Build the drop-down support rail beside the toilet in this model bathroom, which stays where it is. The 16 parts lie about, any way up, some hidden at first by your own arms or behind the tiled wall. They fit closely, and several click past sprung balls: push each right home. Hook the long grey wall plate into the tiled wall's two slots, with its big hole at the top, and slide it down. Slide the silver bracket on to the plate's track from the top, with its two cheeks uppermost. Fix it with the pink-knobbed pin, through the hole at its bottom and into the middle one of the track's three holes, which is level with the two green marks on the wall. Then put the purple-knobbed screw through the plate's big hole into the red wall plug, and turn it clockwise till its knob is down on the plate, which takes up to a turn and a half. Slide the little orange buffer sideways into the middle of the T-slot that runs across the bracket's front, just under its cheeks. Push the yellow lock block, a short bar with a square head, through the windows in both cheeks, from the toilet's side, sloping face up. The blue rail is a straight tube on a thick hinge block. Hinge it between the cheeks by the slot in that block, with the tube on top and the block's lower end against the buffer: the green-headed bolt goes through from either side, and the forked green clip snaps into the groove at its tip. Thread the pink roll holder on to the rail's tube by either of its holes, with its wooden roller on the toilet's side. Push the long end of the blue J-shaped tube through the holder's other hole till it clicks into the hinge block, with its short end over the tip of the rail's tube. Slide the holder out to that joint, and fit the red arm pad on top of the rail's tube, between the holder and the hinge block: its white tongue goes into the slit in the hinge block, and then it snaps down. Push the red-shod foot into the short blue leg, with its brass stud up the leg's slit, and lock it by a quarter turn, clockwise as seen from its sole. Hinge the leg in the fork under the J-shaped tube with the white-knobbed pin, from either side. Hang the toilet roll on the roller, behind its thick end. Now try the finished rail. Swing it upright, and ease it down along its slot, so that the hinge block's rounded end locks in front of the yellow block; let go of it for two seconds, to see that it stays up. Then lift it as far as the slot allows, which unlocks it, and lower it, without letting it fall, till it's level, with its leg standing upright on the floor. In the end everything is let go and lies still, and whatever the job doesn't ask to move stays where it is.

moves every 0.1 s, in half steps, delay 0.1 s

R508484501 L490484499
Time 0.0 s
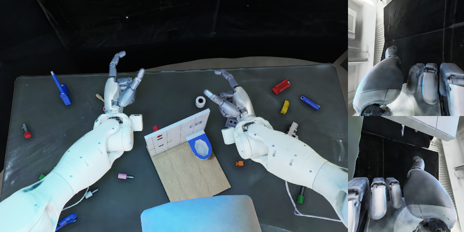C571 R530719349410491544466450420095e612679257 L475704359573475564448540575095e419679249

R516470501502498500500 L482468498502502500500
R532438501508494503500 L467436489510508501500
R539412495514492505500 L458410476514512499500e451478460
R543398488520488502500 L451400464520516506500e446474449
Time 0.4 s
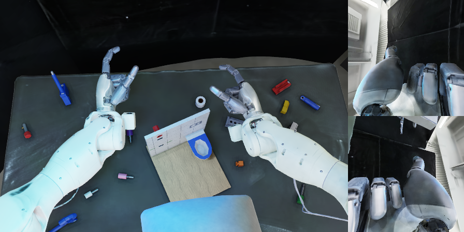C571 R535709349409488540469453417095e617675255 L470693357576472559451536579095e414675245

R542394480524484500500 L456404452525520512500
R545394472529482494500e548464460 L459402440528522521500
R543396466533480489500e544466458 L462404428528524529500
R546408454534480479500 L469422423525524540500
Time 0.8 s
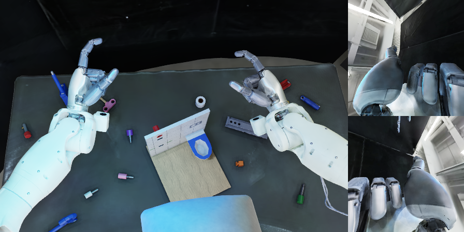C571 R543686343405484525480471406095e627666248 L461672345587473541462515591095e403667234

R547408444536478473500 L473438419524524550500
R545426442533478465500 L479462424519520556500
R541442439532480457500 L482478430515516558500
R539464441528482452500 L483496438509514559500
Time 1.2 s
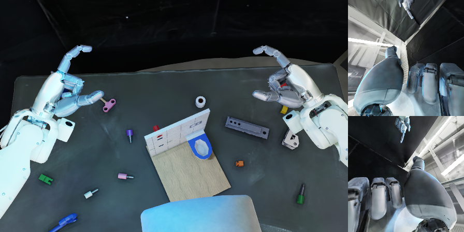C571 R552669331400503506494499400095e635656237 L457661328597504522478488597095e395655221

R537480447526486450500 L483510444507512559500
R534498453523488448500 L480522450505508561500
R536510457519490445500 L476532456503506560500
R533532467514492451500 L475548464501506554500
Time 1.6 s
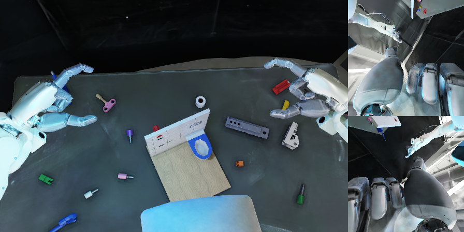C571 R560667320409541499509517402095e640649227 L454665317587547515495478597095e393650210

R530548475512494457500 L476560472500504548500
R516544483506496476500 L487550483500502526500
R505534492501498492500 L495536492499500508500
R500520496 L500518496
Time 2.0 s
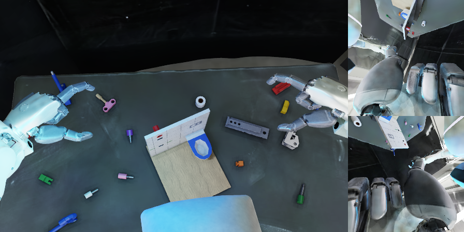C571 R565675315421562499517521404095e641647222 L450675312572568513503477597095e392649205

R500504498 L500504500
hold
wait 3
R512488505498502500490
R523476512498504498490
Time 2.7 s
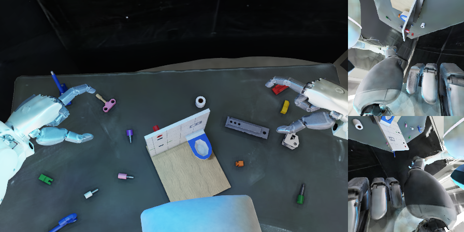C571 R565676315422562499518520404092e641647222 L450677311571569513503478597095e392649205

R521522536493516493486
R513572555485528489490
R500602548485528487486
R494614542487526485490
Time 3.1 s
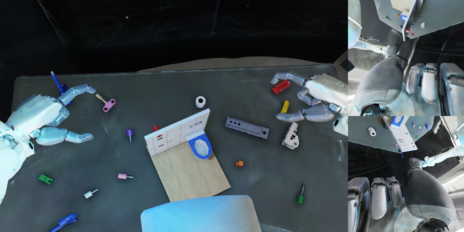C571 R569684323426567505504513401071e640649226 L450677311571569513504478597095e392649205

R491620529485526485486
R490622521485524485491
R491624513487522485487
R491622507489522483490
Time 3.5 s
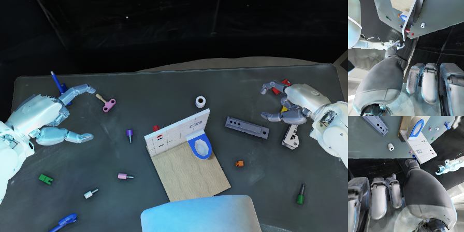C571 R568710330436576511486503401051e637654234 L450677311571569513504478597095e392649205

R490624499489520483490
R486624495489518485495
R480610494493514489500
R472596494497510492500
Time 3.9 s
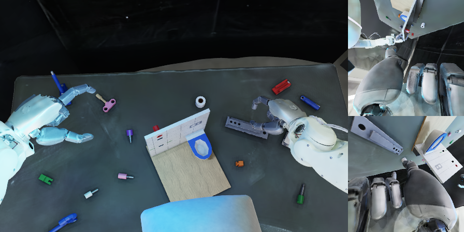C571 R566736330448584514472499404038e632661241 L450677311571569513504478597095e392649205

R476566496497504494500
R480538498
R490516501
R496504500
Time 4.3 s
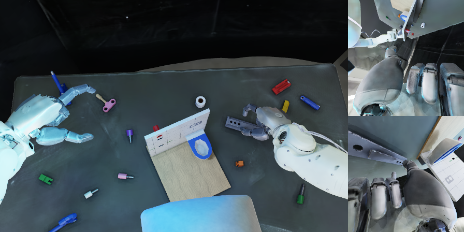C571 R561749329451586514469498405038e627667247 L450677311571569513504478597095e392649205

hold
hold
R492518503
R481534506500502500500
R482528502
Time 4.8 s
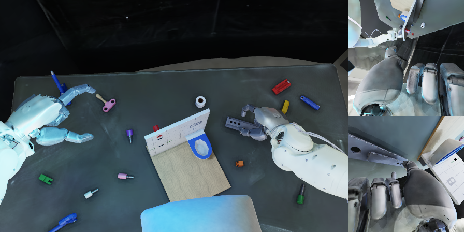C571 R560751330451586514468498405038e626668248 L450677311571569513504478597095e392649205

R490514501
R494510501
R494510501
R496508500
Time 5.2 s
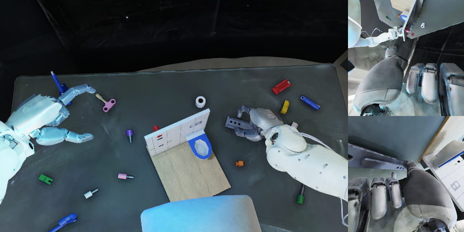C571 R558755330451586515468498405038e624671250 L450677311571569513504478597095e392649205

R496506500
R498504500500500500488
R498502500500500500488
R500500500500500500495
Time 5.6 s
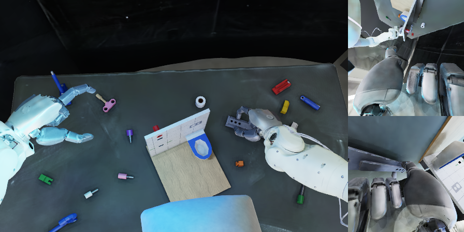C571 R557756331451586515468498405028e623671250 L450677311571569513504478597095e392649205

hold
hold
hold
R500504498
R500504498
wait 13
R500504498500500500476
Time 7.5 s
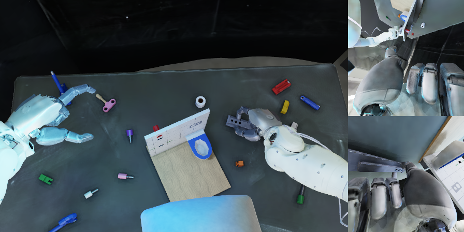C571 R557755331451586515468498405025e623671250 L450677311571569513504478597095e392649205

R500504498500500500476
R500504498498500500485
R500504498498500500485
R500504498498500500485
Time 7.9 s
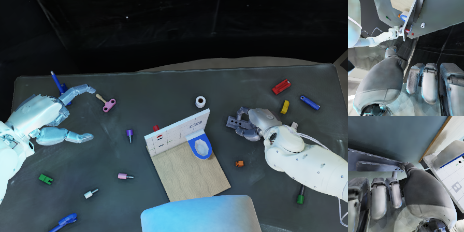C571 R557755331451586515468498405018e623671250 L450677311571569513504478597095e392649205

R500504498
R500504496
R500504496
R500504496
R500504496
R500504496
R500504496
R500504496
R500504498
R500504496
R500504496
R500504496
R500504496
R500494496
R500486496
R502472502
R500464502
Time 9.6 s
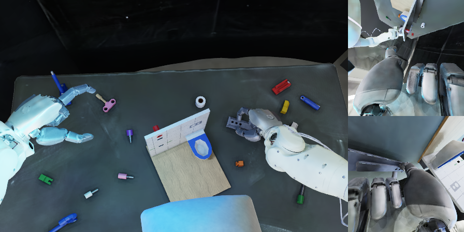C571 R557754330451586514468497405018e624670250 L450677311571569513504478597095e392649205

R500464502
R502468502
R502482502
R500496502
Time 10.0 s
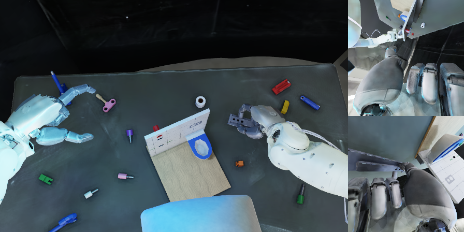C571 R557747330451586514468497405018e626667248 L450677311571569513504478597095e392649205

hold
hold
R497484492498500504490
R491470483495502508490
R470464453482502523490
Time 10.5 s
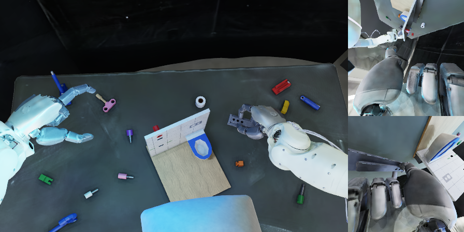C571 R556745329449585513468495405018e627666247 L450677311571569513504478597095e392649205

R447462423471502538490
R435462414466502545490
R429464413464502549490
R429460419464504549490
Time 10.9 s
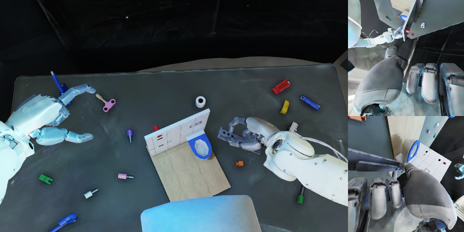C571 R544737313427568496472465410018e631665242 L450677311571569513504478597095e392649205

R430456426464504549490
R435450436464506549490
R439448444464508547490
R444444453462510547490
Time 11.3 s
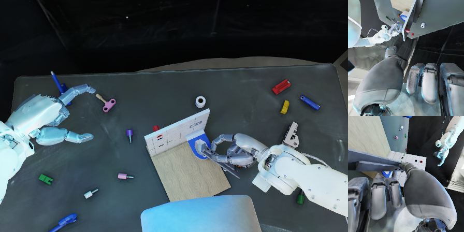C571 R529727298407534485488434426018e632666239 L450677311571569513504478597095e392649205

R449444459462512549490
R456444472462516547490
R462444479462518545490
R467448489460518543490
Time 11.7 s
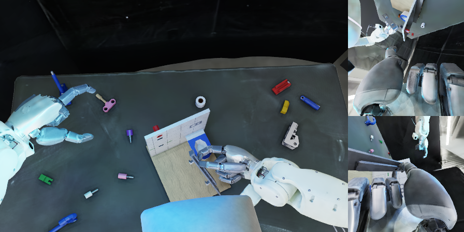C571 R519714290400495492509414449018e632669237 L450677311571569513504478597095e392649205

R472454496458520542490
R480460504458522541490
R485468511457522536490
R489478515455524534490
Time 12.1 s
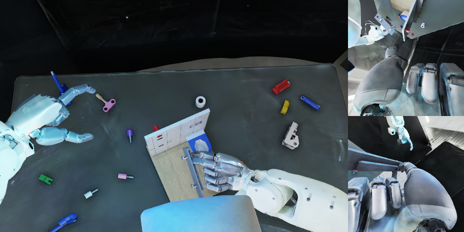C571 R514705290407465514531408475018e631673236 L450677311571569513504478597095e392649205

R492486517455524534490
R494496518453524530490
R496504520451524528490
R496516520450524526490
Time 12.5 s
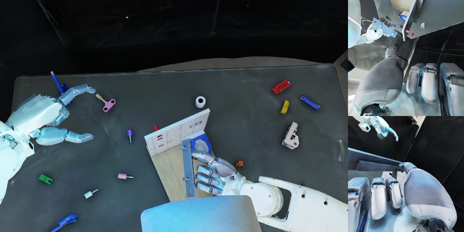C571 R513703294423455545551414500018e628678236 L450677311571569513504478597095e392649205

R498522518450524524490
R497530516448524524490
R495538512446522521490
R493544507444520519490
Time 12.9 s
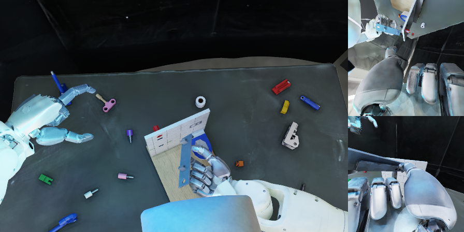C571 R512709298442466574567429521018e625685235 L450677311571569513504478597095e392649205

R492548503444520517490
R486550497444518517490
R483552492442516517490
R479550488442514515490
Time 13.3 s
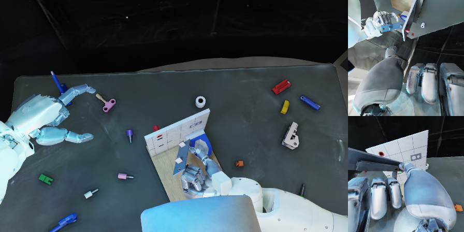C571 R510719298456496590580452536018e620691234 L450677311571569513504478597095e392649205

R475548486442514515490
R469544487442512517490
R463538489442510519490
R460526500448508518490e463514529
